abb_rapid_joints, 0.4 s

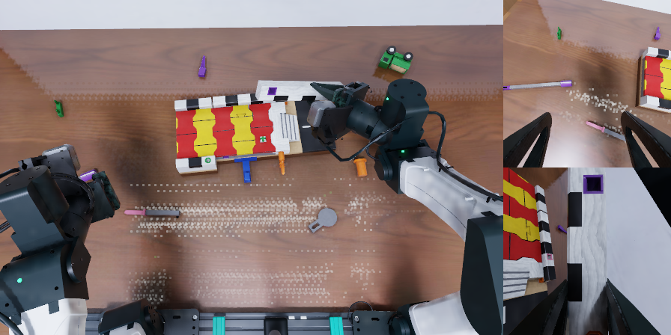R joints 10 98 50 32 -39 -71, 438 -78 192, 64 73 -22, 50 -18 85, 33. L joints 17 48 45 -42 -1 0, 245 337 213, 69 25 -68, 33 -94 -1, 68. Camera 54 30 794, 35 2 -93, 0 -100 -2
T_ROB_R: MoveAbsJ [9.6,97.7,49.5,31.6,-39.1,-71.0], vmax, fine, tool0;
T_ROB_R: g_MoveTo 32.8;
T_ROB_L: MoveAbsJ [17.2,47.7,45.0,-41.8,-0.8,-0.2], vmax, fine, tool0;
T_ROB_L: g_MoveTo 67.6;

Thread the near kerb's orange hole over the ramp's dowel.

T_ROB_R: MoveAbsJ [13.3,98.6,52.0,35.3,-42.2,-75.0], vmax, fine, tool0;
T_ROB_R: g_MoveTo 0.0;
T_ROB_L: MoveAbsJ [14.0,54.7,57.5,-49.8,1.3,2.6], vmax, fine, tool0;
T_ROB_L: g_MoveTo 67.5;
